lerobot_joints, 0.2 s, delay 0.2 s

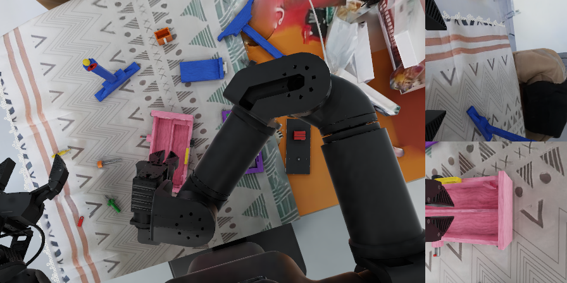R joints -85 -5 113 -128 23 65 88, 264 68 71, 23 -10 -97, 42 91 0, 14. L joints 30 16 39 -150 13 64 -37, 369 356 122, 78 -18 -60, -23 -97 -2, 108. Camera 271 -55 808, -1 -1 -100, -31 -95 1
{"right_j1.pos": -85.4, "right_j2.pos": -4.8, "right_j3.pos": 112.9, "right_j4.pos": -128.3, "right_j5.pos": 22.6, "right_j6.pos": 65.4, "right_j7.pos": 87.7, "right_grip.pos": 13, "left_j1.pos": 29.8, "left_j2.pos": 15.6, "left_j3.pos": 38.6, "left_j4.pos": -150.2, "left_j5.pos": 13.1, "left_j6.pos": 64.0, "left_j7.pos": -36.8, "left_grip.pos": 100}

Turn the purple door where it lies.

{"right_j1.pos": -88.3, "right_j2.pos": -13.6, "right_j3.pos": 107.2, "right_j4.pos": -133.5, "right_j5.pos": 18.7, "right_j6.pos": 57.6, "right_j7.pos": 89.6, "right_grip.pos": 18, "left_j1.pos": 29.8, "left_j2.pos": 15.6, "left_j3.pos": 38.6, "left_j4.pos": -150.2, "left_j5.pos": 13.1, "left_j6.pos": 64.0, "left_j7.pos": -36.8, "left_grip.pos": 100}
